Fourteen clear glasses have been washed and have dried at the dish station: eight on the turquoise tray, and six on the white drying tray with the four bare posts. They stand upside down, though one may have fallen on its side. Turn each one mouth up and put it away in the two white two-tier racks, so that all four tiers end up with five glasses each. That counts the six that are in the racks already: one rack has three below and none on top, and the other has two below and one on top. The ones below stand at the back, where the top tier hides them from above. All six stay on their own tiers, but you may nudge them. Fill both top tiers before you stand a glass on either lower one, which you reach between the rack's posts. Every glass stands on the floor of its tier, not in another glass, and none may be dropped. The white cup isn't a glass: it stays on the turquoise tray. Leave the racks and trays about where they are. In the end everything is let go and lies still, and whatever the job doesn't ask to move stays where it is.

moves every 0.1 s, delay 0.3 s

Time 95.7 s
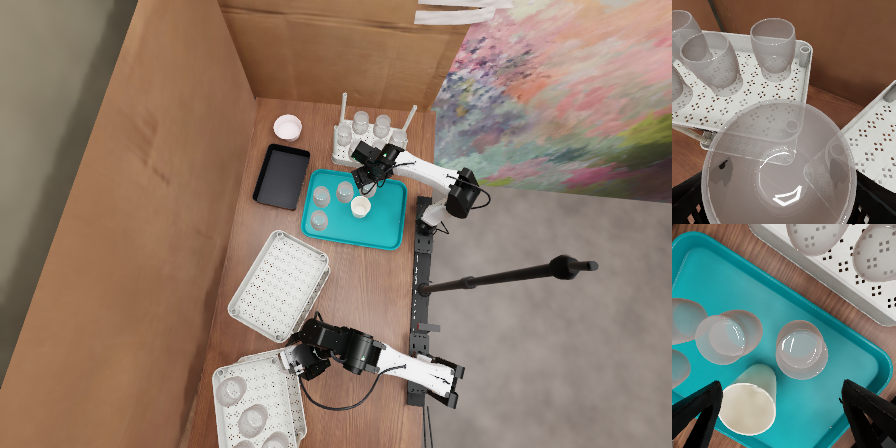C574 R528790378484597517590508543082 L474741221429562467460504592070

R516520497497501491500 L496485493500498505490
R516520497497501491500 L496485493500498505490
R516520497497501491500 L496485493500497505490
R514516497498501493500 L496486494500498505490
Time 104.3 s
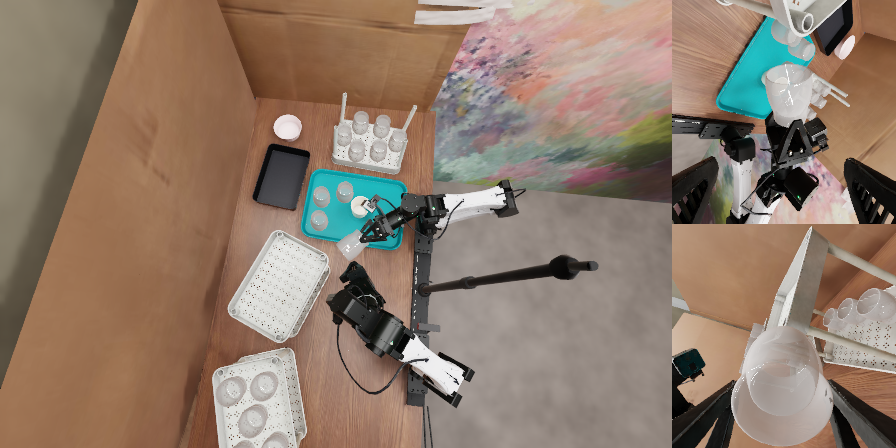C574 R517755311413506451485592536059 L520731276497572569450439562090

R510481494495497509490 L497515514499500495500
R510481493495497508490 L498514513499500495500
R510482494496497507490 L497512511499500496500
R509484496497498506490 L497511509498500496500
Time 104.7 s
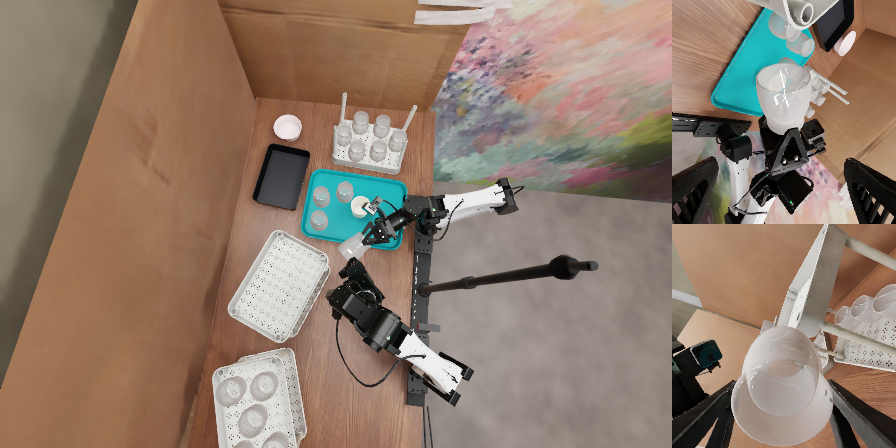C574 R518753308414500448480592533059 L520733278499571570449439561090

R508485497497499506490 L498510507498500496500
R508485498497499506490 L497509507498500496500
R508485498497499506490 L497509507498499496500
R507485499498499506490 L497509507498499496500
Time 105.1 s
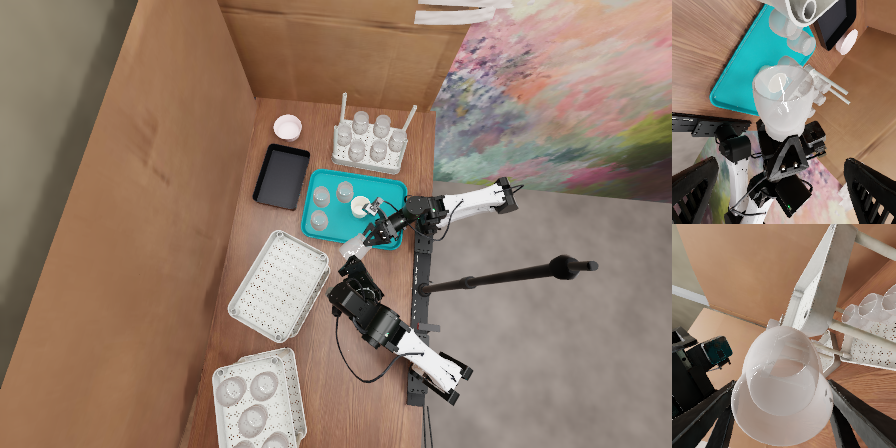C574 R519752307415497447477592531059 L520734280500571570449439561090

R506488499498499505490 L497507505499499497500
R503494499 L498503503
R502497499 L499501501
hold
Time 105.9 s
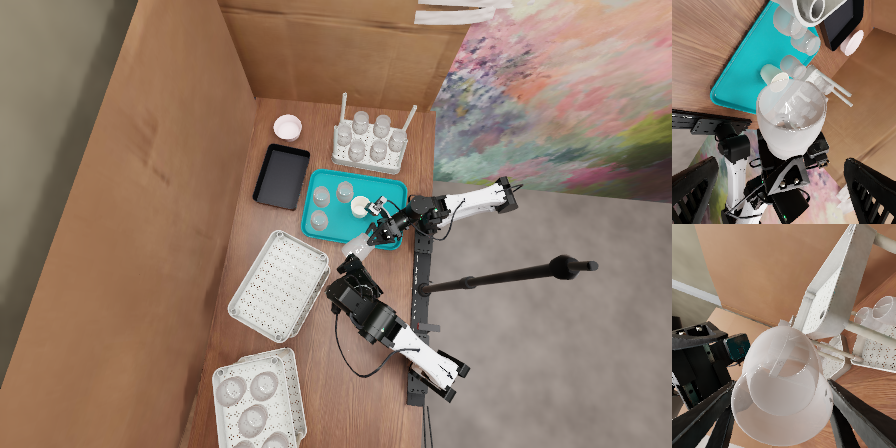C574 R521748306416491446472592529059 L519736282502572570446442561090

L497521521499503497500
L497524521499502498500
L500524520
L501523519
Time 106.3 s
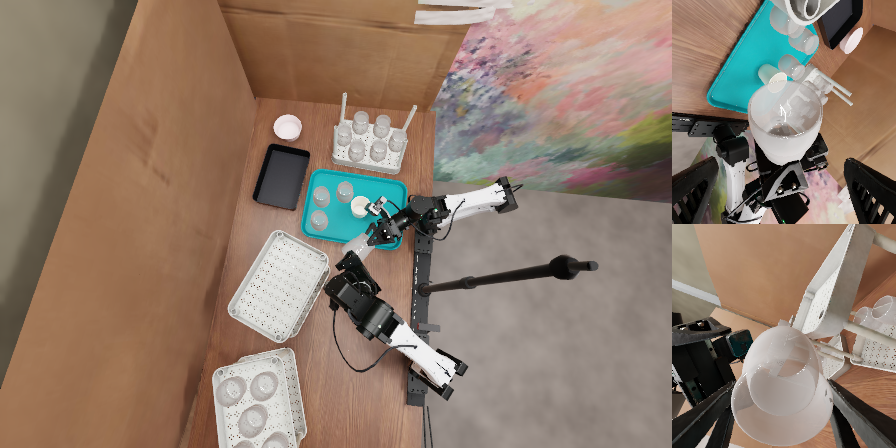C574 R521749306416491446472592529059 L518738285503571570448441562090

L502520516
L502517514
L501510507
L500505502
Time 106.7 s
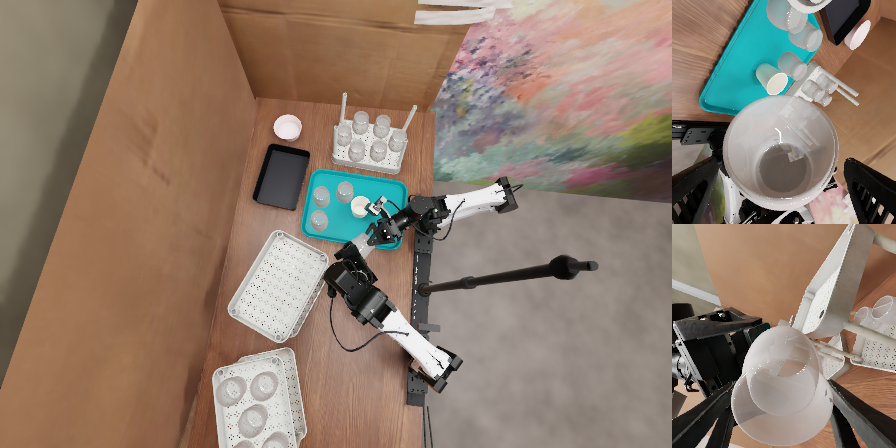C574 R521749306416491446472592529059 L518746293505571570449441563090

L499502499500499500487
L499501499500499500487
L500501499500499500493
hold
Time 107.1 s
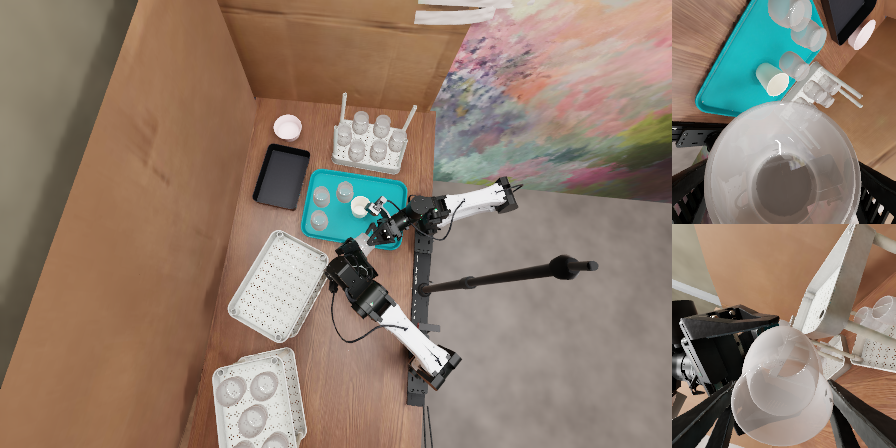C574 R521749306416491446472592529059 L518748296505572570448442563087

hold
L501499498
L501498499500500501475
L500497499500500501475
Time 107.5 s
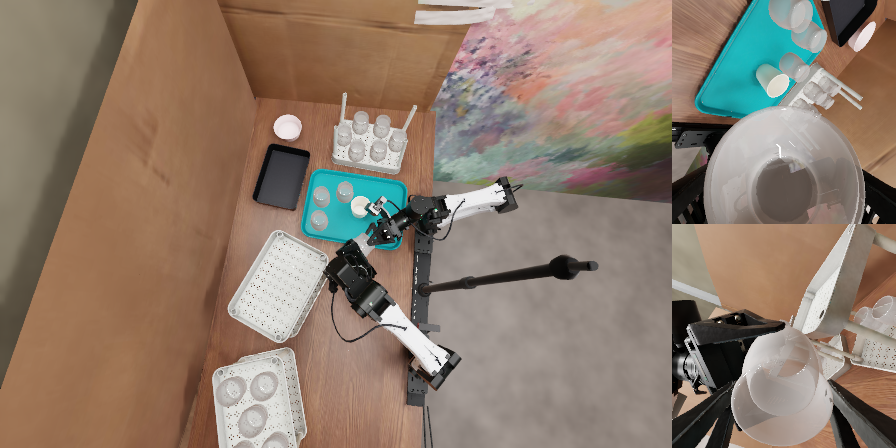C574 R521749306416491446472592529059 L518749296505572570448442563078

L502497498500501500484
L502497498500501500484
L501497498500500500484
R499499501500501500524 L501497498
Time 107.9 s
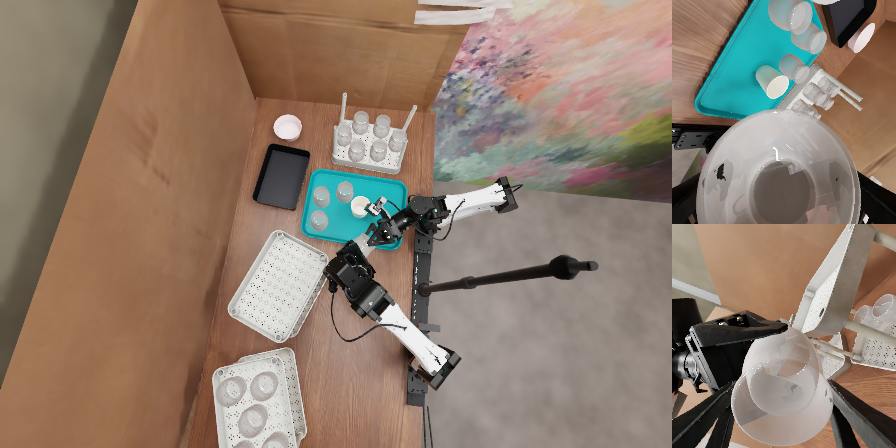C574 R521749306416491446472592528059 L518749296504572570448442563069

R499499501500501500524 L501497499
R499500501500501499517 L500496500
R499503500 L499492503503501502490
R499502499 L499492503503501502490
L499493503503501502490
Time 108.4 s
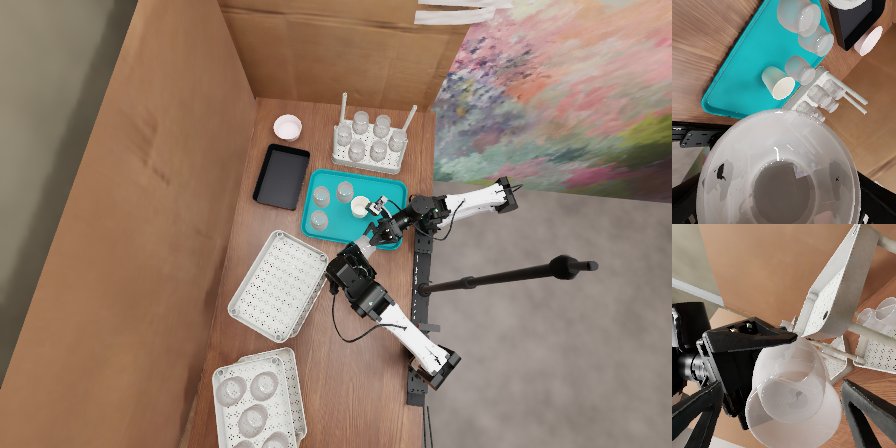C574 R521747307416489446470591528081 L518750295505574567446445564069

R506503503501499499500 L491488498504502502490
R513505508501499498500 L484484492505502502490
R522503513 L481484483502503509490
R528501518502498500500 L480492476497502514490
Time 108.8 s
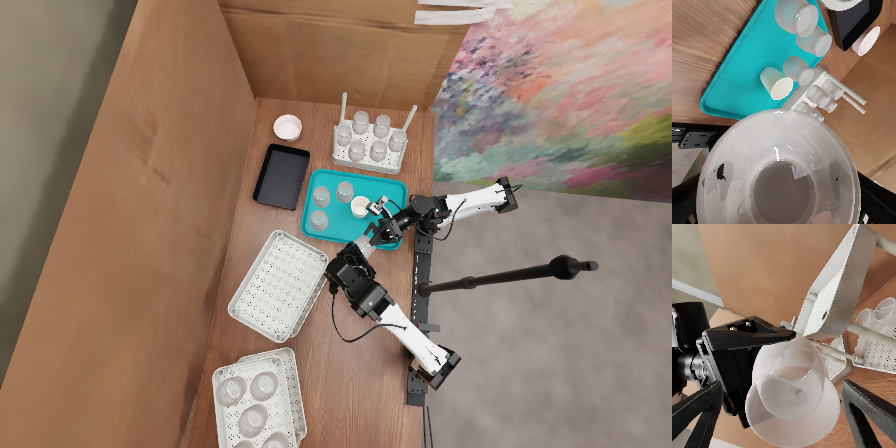C574 R521748307416491447472592528081 L518750295504573568447444564069

R516503518509499497500 L487502474492503516490
R503502514514499494500 L491507473489504517490
R494501514518498493500 L492504471489504519490
R490507517518499491500 L491504469489503520490
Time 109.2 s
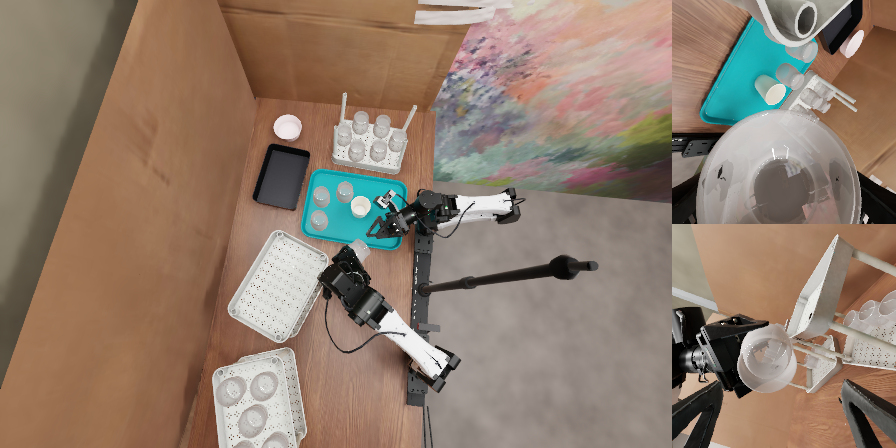C574 R527750314413495451477592531082 L513746290499573569453439564069

R488513521518500490500 L490504469488503520490
R489512523518499490500 L488504469487503519490
R489511529518500490500 L486503470487503520490
R489510532517499490500 L485502470487502520490
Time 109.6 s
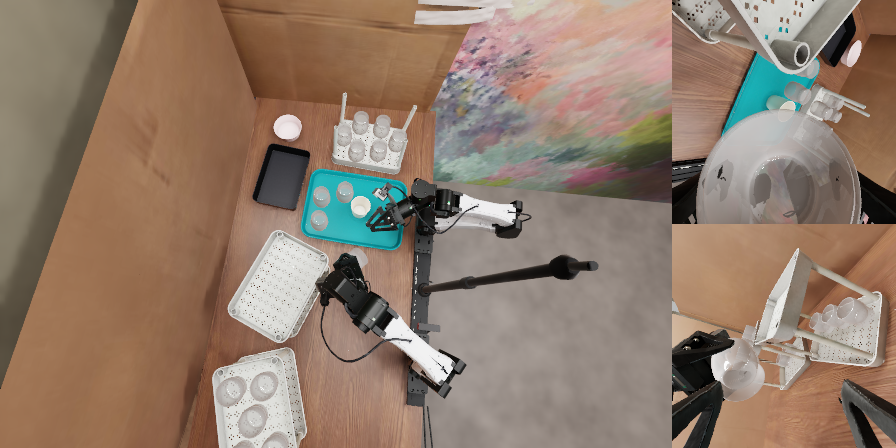C574 R525754321412516456493589545082 L511746283488577563468437571069

R491510535517499490500 L485501471487502519490
R492509537517499491500 L483499473488501519490
R494505531515498494500 L485500477490501516490
R496505532514498494500 L486501476489500514490
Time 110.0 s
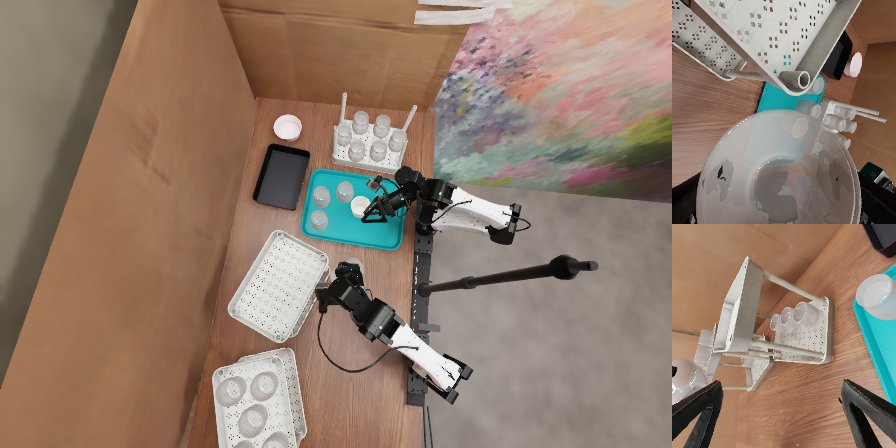C574 R521760332415539464514581556082 L508746277475579556484439578069

R498507537514499492500 L486501475489500514490
R498506536513499492500 L487501477490500513490
R500508538513498491500 L487501477489500514490
R503508540513498490500 L486500476489500514490
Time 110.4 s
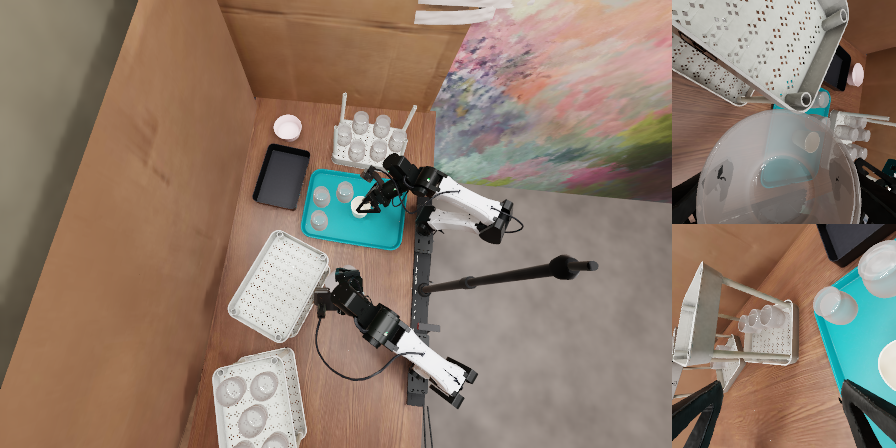C574 R519764343422555471527572565082 L504744272464578551496444582069

R503507539512498491500 L487501477489500513490
R505508540512497491500 L486501476489499513490
R508508542512496490500 L487500476488499513490
R508508541511496490500 L487500476489499513490
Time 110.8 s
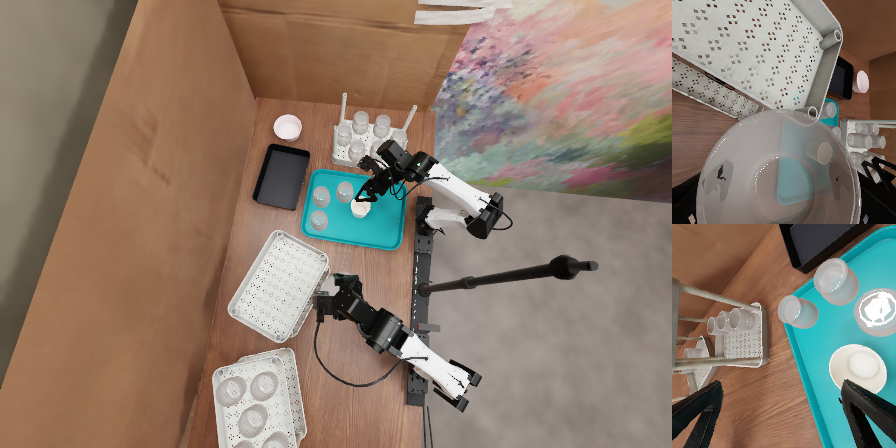C574 R520768355431568477537561570082 L501742267455576547505449586069

R510508542511495489500 L487500476488499513490
R512507543511495488500 L487501476488499513490
R513507543511495489500 L487501477488499513490
R515508543511494489500 L487502476488499512490
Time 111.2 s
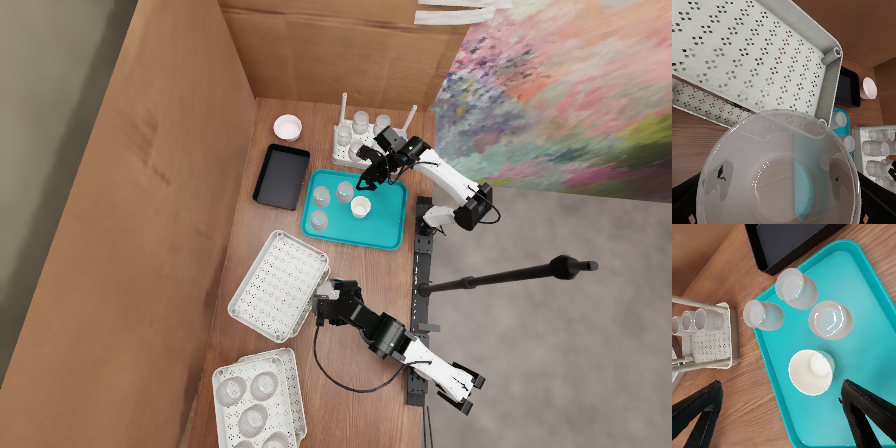C574 R522770367441579483543549576082 L498741263446572543513456589069

R518508543510494488500 L488502476487498512490
R518508543509493487500 L488502477488498512490
R519508543509493487500 L489503477487498512490
R521508543508493487500 L489503476487498512490
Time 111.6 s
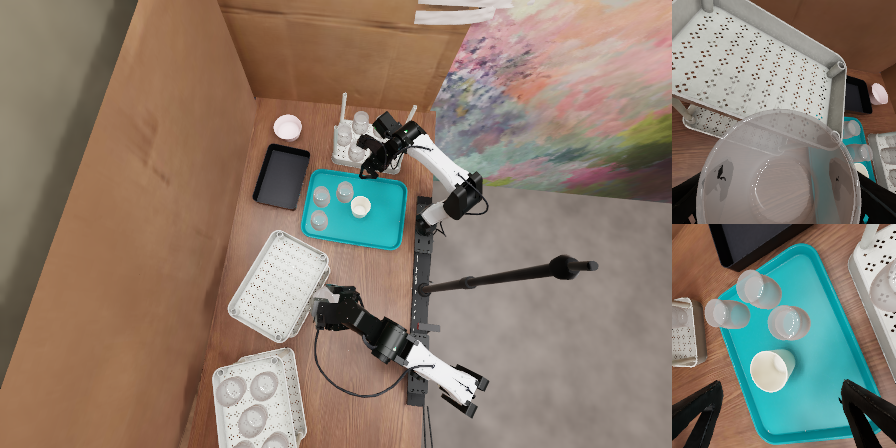C574 R526772380453587489546536581082 L495740259438568540520465592069

R522508543508493487500 L490503477487498512490
R523509543507493486500 L489504479487498512490
R524510542506493486500 L490506481486498512490
R523510538505493487500 L490508482487498510490
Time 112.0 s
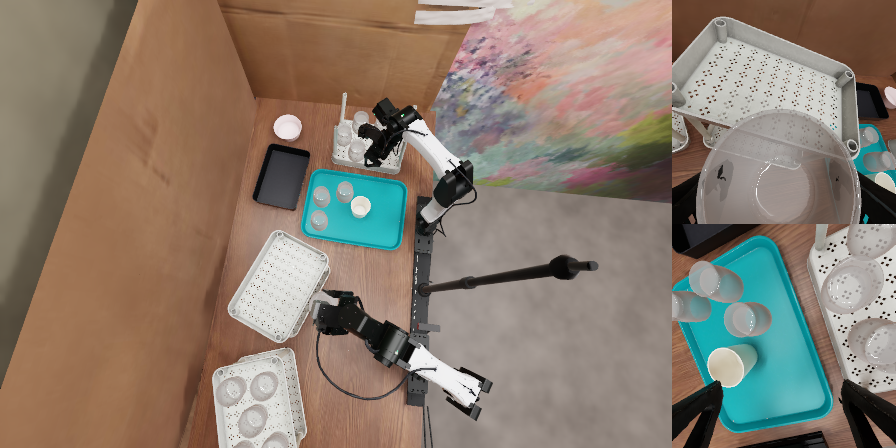C574 R531774393466594494546522586082 L492739255430562536526475593069

R522513535505494488500 L489508484487498509490
R519514531504494489500 L488507486488498508490
R517514527502495490500 L488506487489498508490
R515513523501496492500 L489506487490498507490
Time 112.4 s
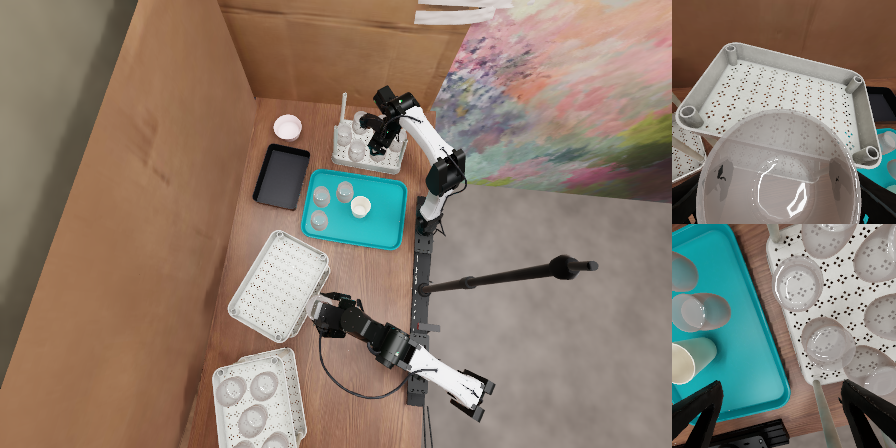C574 R537777405479598499542510590082 L489739253423556532530487594069

R511509516500498494500 L492506487492497504490
R507511510499499497500 L491505489494497503490
R503512506 L490503491496496502490
R503515503 L488503493496496501490
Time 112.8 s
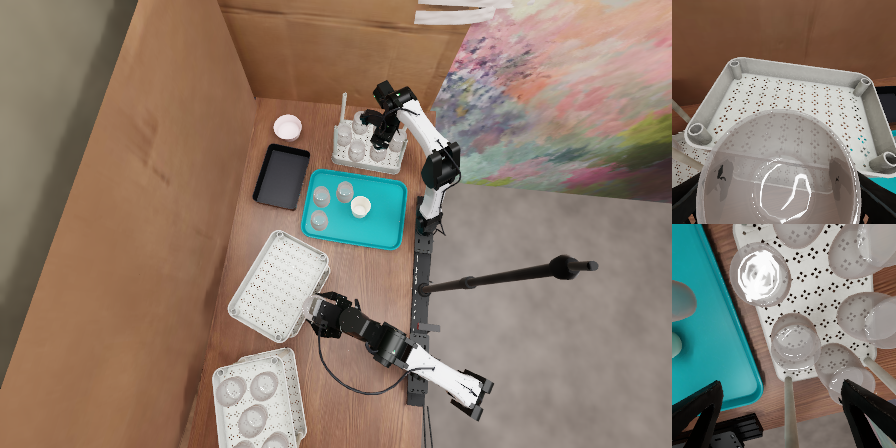C574 R540780413488599502538503592082 L486739252420552531534496594069

R502518502497500499500 L487504494496496500490
R503521499496501498500 L485503495497496501490
R503523498495501498500 L485499495498496501490
R503523497494501498500 L485495495498497502490
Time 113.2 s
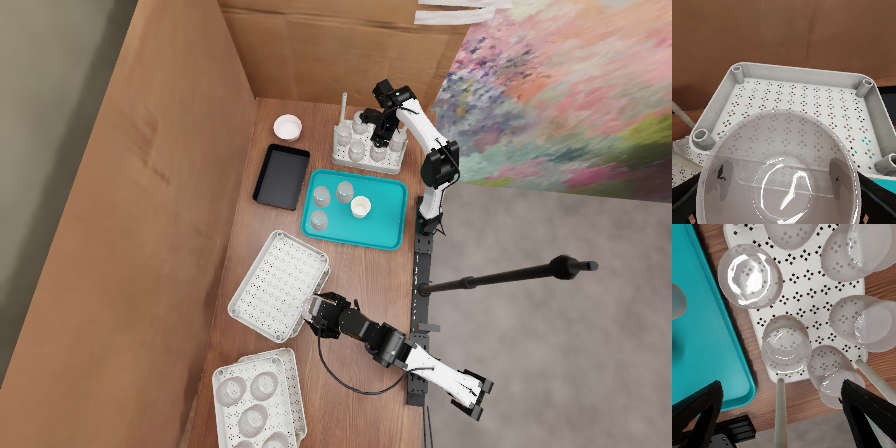C574 R540781415489599504537500593082 L485739252419551530534498594069

R503520497494500498500 L487494495498497502490
R503517496495500498500 L489496495498497502490
R503515496495501498500 L491498495499497502490
R503514496495501499500 L492498494499497502490
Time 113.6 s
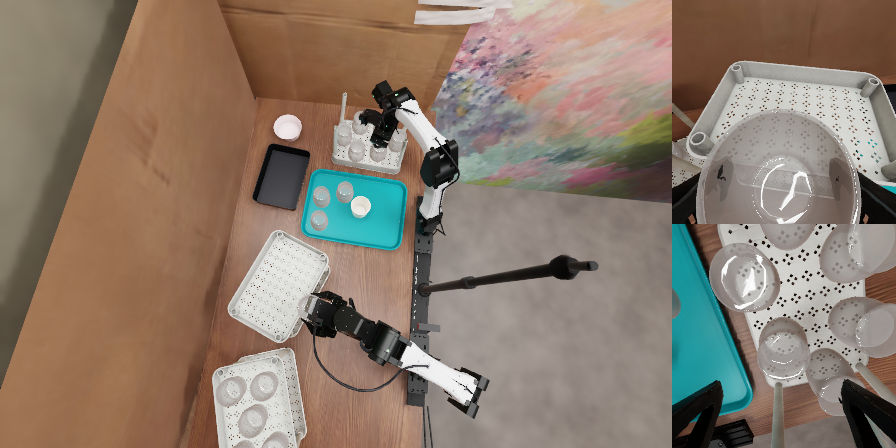C574 R540783416489599504537500593082 L482740253420552529534499594069

R503514496495501499500 L492499494499497501490
R503514496495501499500 L493500494498496501490
R502511497496500499500 L494499496499497501490
R502506498 L496498497
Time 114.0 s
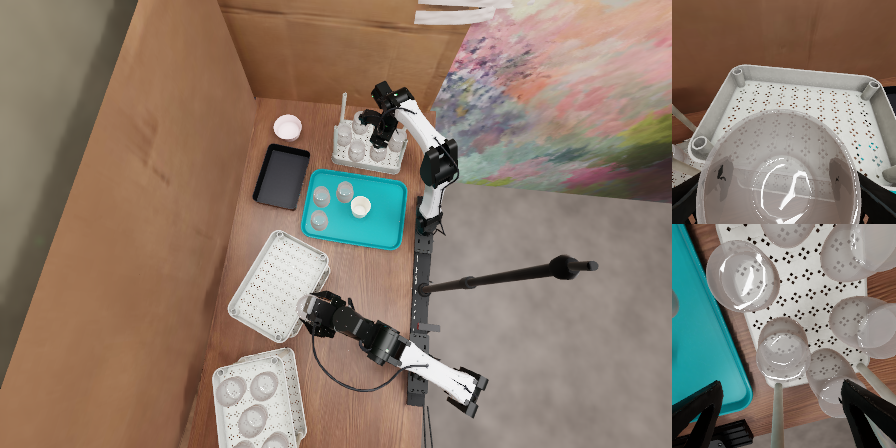C574 R540784416490599504537500593082 L482739252419551529534500594069

R501502499 L497497497
L498497497
L499498498
hold
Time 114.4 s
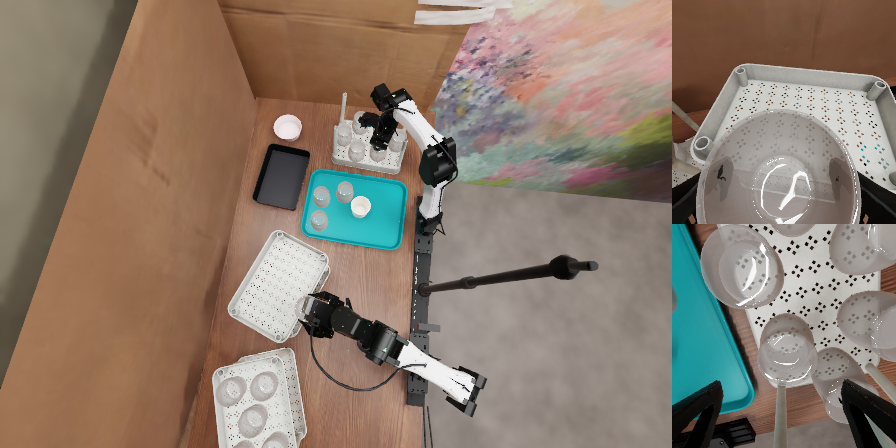C574 R541787415492600500537503593082 L480740252419551528533500595069

hold
hold
hold
R500505500500501501500 L490502502
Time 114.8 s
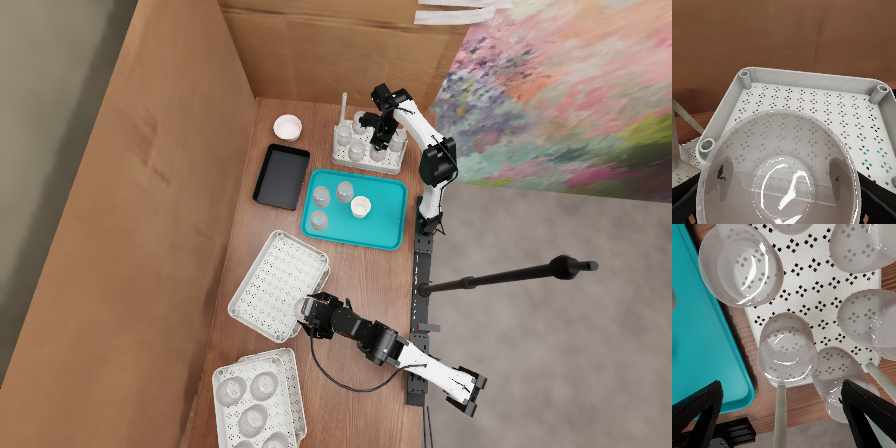C574 R541787415492600500538503593082 L480739251418550527531501595069

R501509500 L480503504
R503510499 L468506506
R503507500500502500500 L464510508
R502504500 L467509508499502499490
R501503500 L468510509
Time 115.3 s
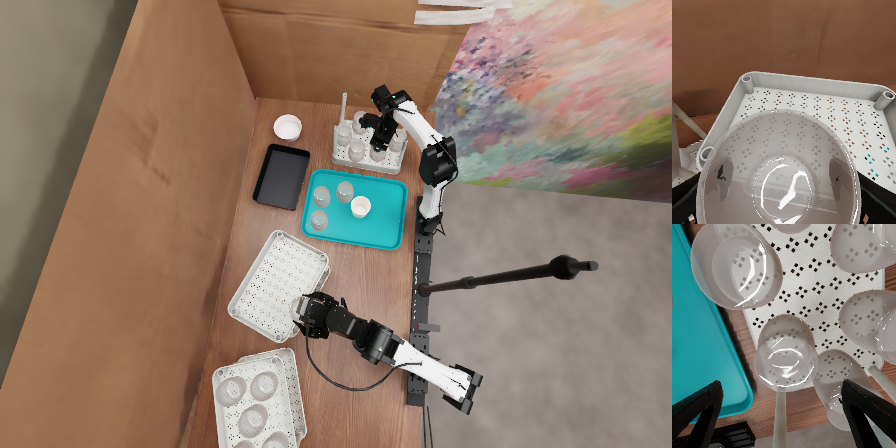C574 R541790415491600500538504592082 L475739252417550525530501595069

R501504500 L466509510
R502504500 L463510510
R502502500 L476510508
R501502500 L476512509501502499490
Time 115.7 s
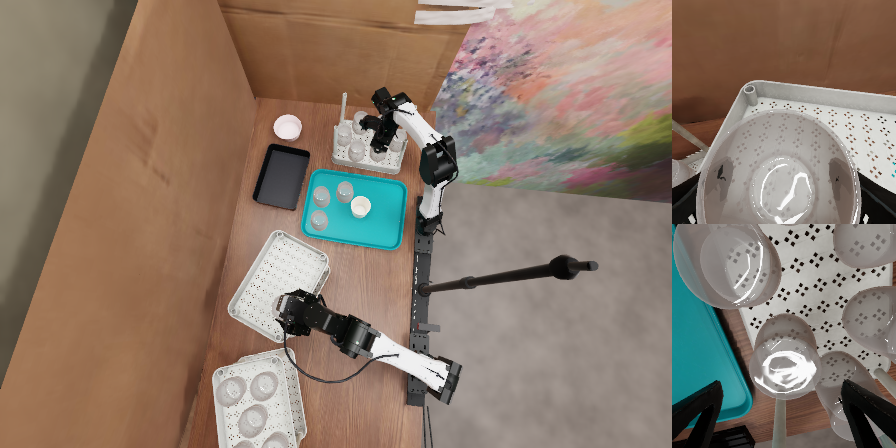C574 R542793415491600499539504592082 L463742253417551523528503596069

R500504501 L472510509
R500505500 L470509509
R500507499 L468515507
R499509499 L467516508500503499490
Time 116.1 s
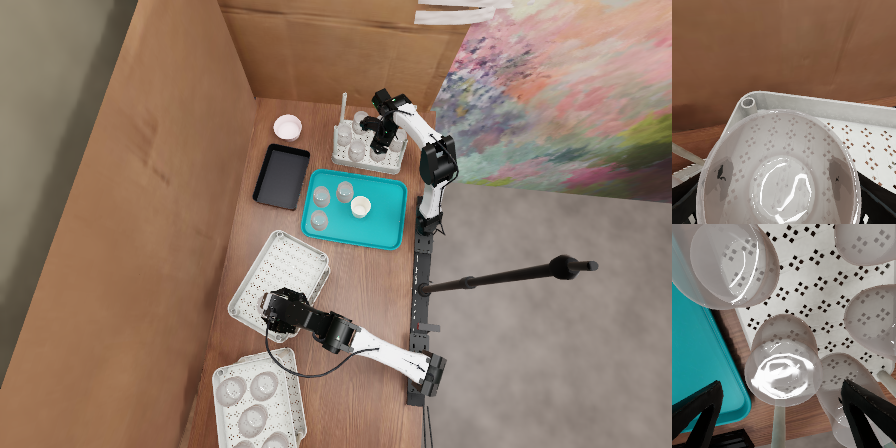C574 R542795416491600500539504592082 L452746254417551523528503596069

R499510499 L472518509501503499490
R498511499499501499500 L480522508501503499490
R498510499 L493523506501503498490
R496511499499500500500 L501523505500503497490
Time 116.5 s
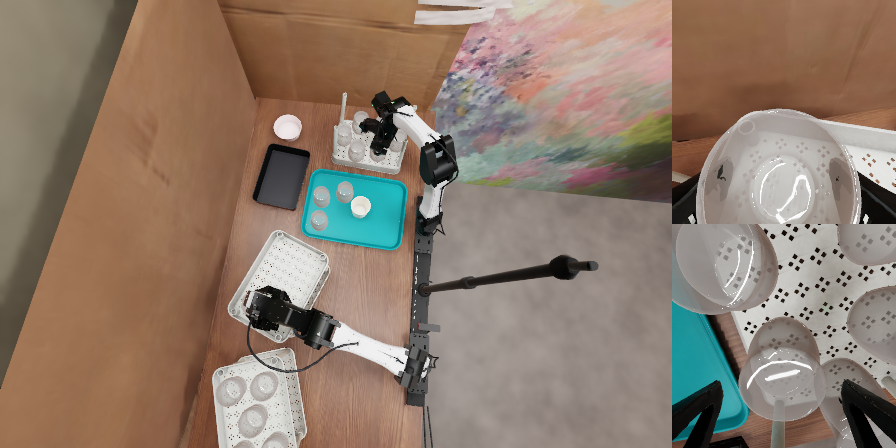C574 R542798416491600500539503592082 L440751256417551522527503596069

R497507498 L505517504500503497490
R496502498500500500500 L506514503500503497490
R496500498500500500485 L505509504501503497490
R497500499500500500485 L505509504501503497490
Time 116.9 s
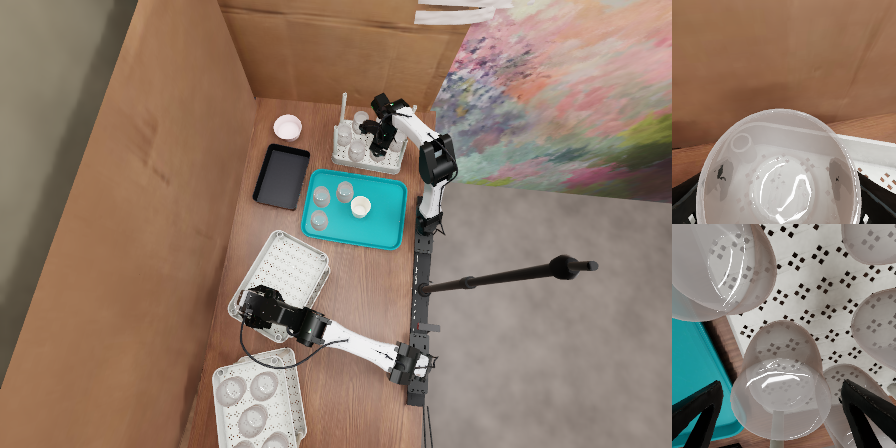C574 R542801416491600500539504592082 L435754256416549522527503596069

R497500499500500500493 L506510503500503497490
R497500498 L506510503500503497490
R497500498 L506510503500502497490
R498500499 L506510503501502497490
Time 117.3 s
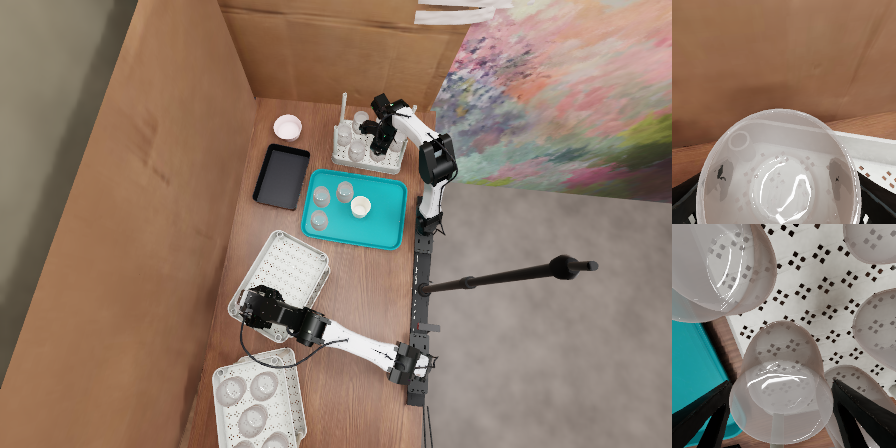C574 R542802416491600500539504592067 L435755257416549522528503596069

R498500499500500500474 L505509502500502497514
R499500499500500500474 L505508502500502497511
R499500500500500500483 L505507502500502498508
R499500500500500500483 L504505500
R499500500500500500483 L503500500
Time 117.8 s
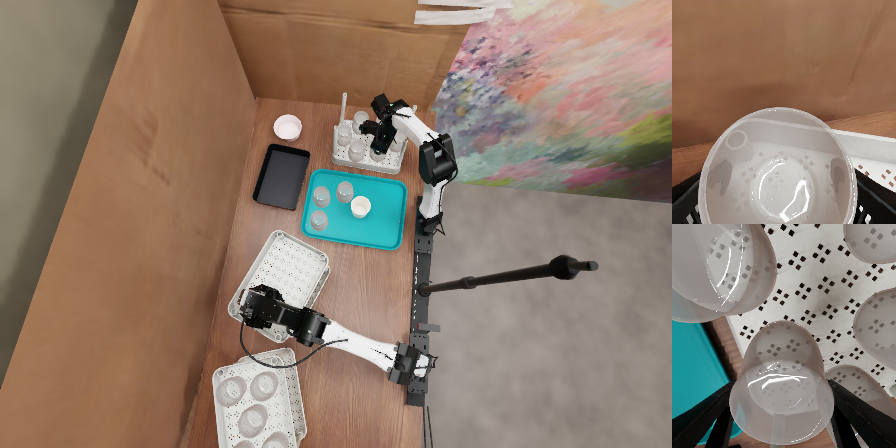C574 R542802416491600500539504592059 L436756257417550524529503596076

L501494499
R498485502502500500490 L510487497
R497470504503500501490 L519482494
R495468507504500502490 L517484495
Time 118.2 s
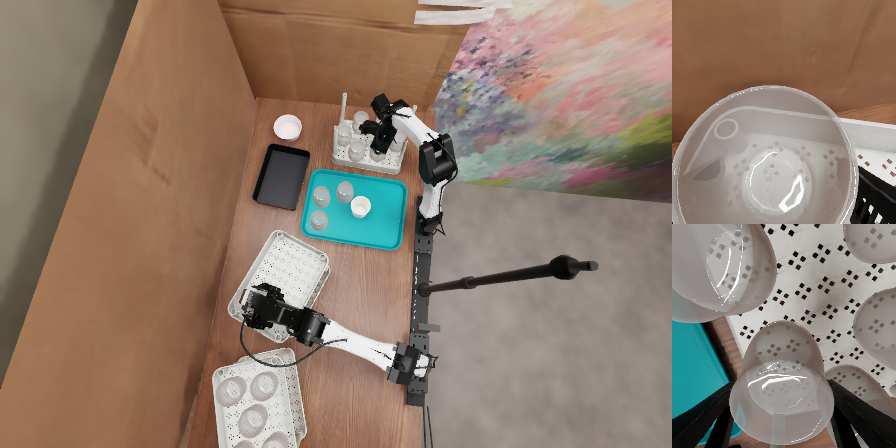C574 R542802416491600500539504592059 L437759257418552525530502595080

R494457511507500504490 L517486496
R496450508507500504490 L518492496
R496446505506500504490 L519497495499499497500
R494444498507501507490 L522496501502500495510
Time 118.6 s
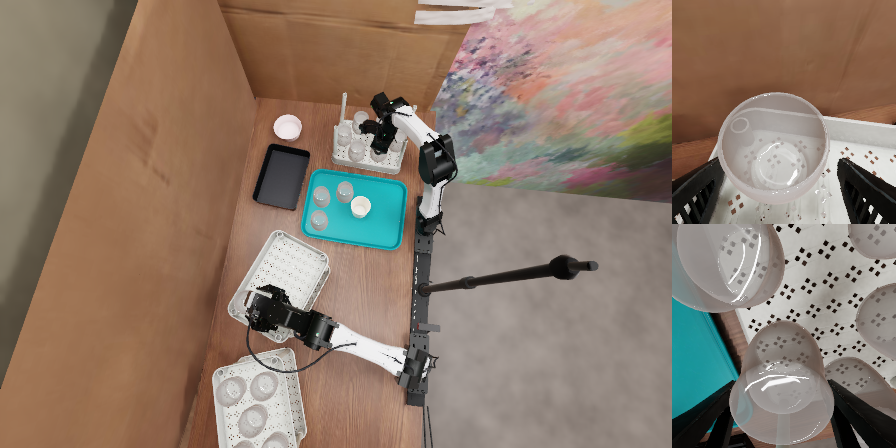C574 R542798415492600498539505592059 L441752256417549525530502595080

R493444490507501510490 L524496507506501493510
R492443481507501512490 L527498513509501491506
R492447486508501512490 L521501514509502492500
R491452480507502512490 L519499515509502492500
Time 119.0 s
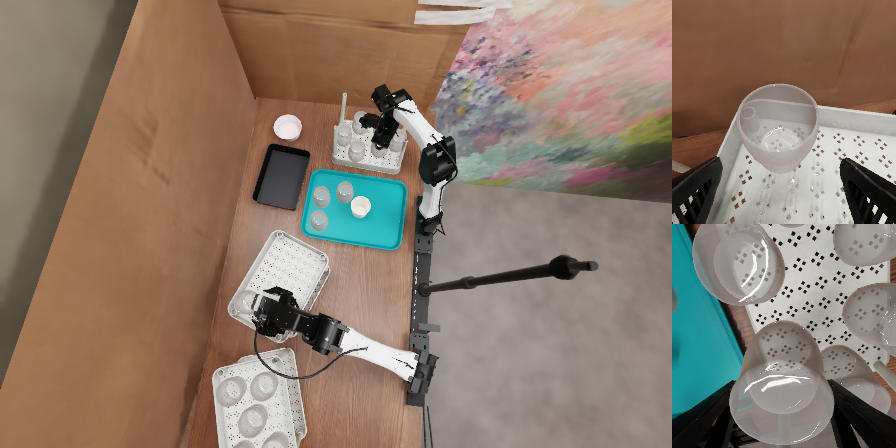C574 R542788414492600497540506591059 L448749253418552525530502595087

R492460471504504512490 L519498514510501491500
R492463461502505513490 L520494515511501491500
R495471468501504511490 L514489514510501495500
R491473468501504513490 L515485515510501495500
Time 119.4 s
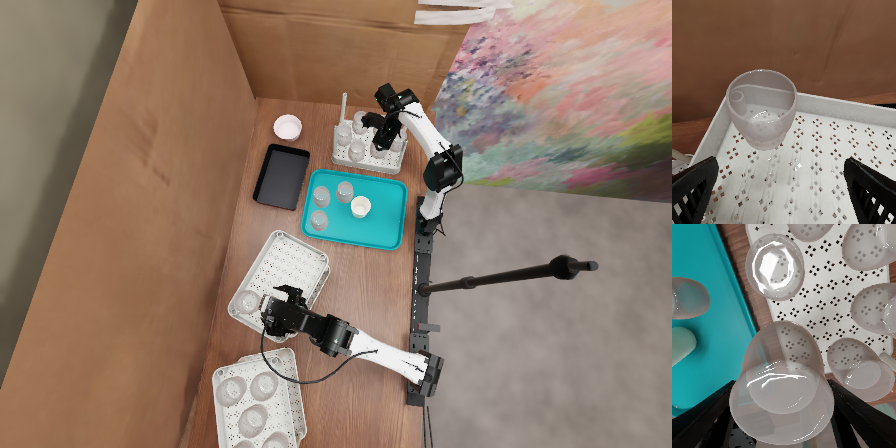C574 R540778407484599499541508591059 L455747255423556530531492595090

R486475467501505515490 L518484515510501494500
R482472462501506517490 L521483517511501492500
R479470459501506519490 L521482517512501492500
R478472458499506520490 L521483517512501492500
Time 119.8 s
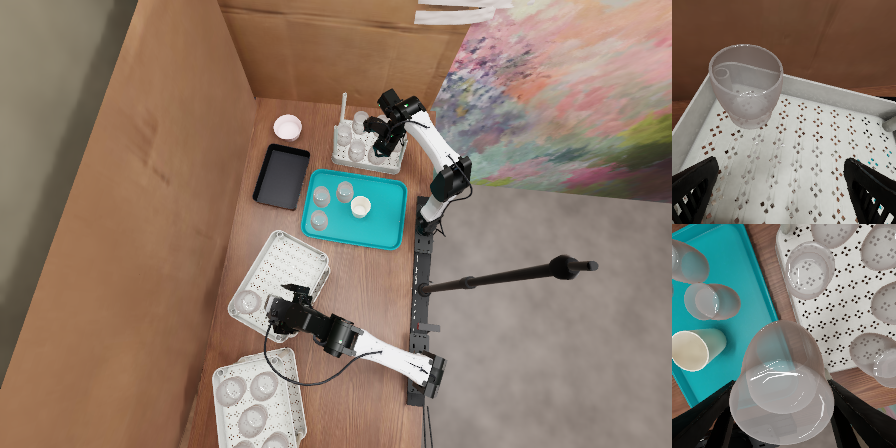C574 R538772397476597498544512589059 L461748257429561535531483594090

R478476457496506519490 L521486518512501491500
R485480469496505515490 L515488515509501494500
R485481469495505515490 L516487515509501494500
R483482466495505516490 L519488515509501492500
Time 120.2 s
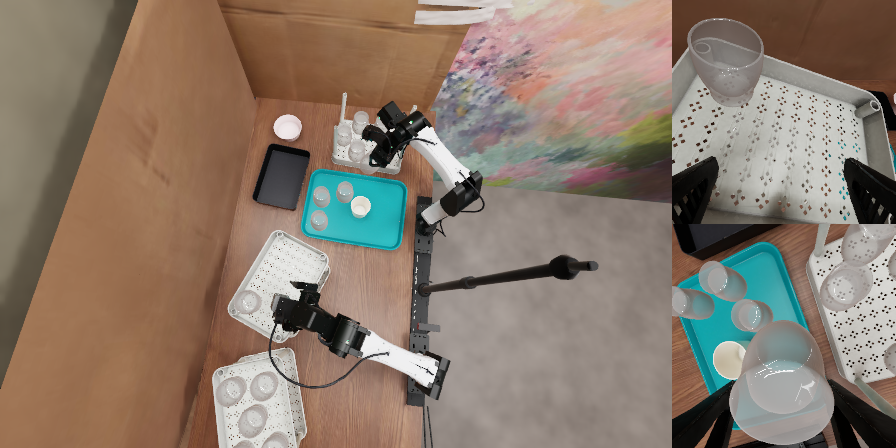C574 R532767385461592500545519587059 L468746260436565540529472592090

R479480458494504518490 L522487517510501490500
R480478456492503519490 L523485519511501490500
R481478456490503519490 L524485519511501490500
R482481457489503518490 L524486518511501490500
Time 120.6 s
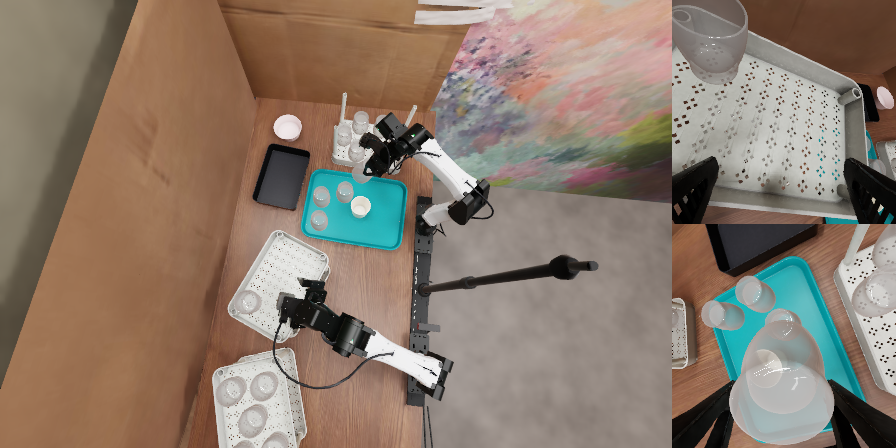C574 R526765375450587498545528584059 L474745263443568545526463589090

R483481455488502518490 L525485518511501489500
R486481455488501518490 L526485518511501488500
R489481458488501517490 L524485518511501489500
R491480458487501517490 L525485519511501488500
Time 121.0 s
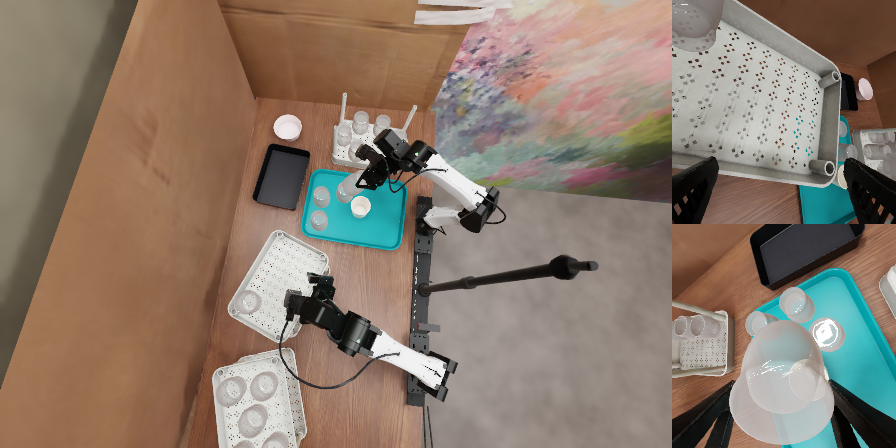C574 R519762362436576492540542582059 L482743266451571551522453586090

R491480457486501517490 L528485519511501487500
R495482464488501514490 L524486517510501488500
R498482464487501515490 L526485518511501487500
R498480464487502518490 L530484519511502485500
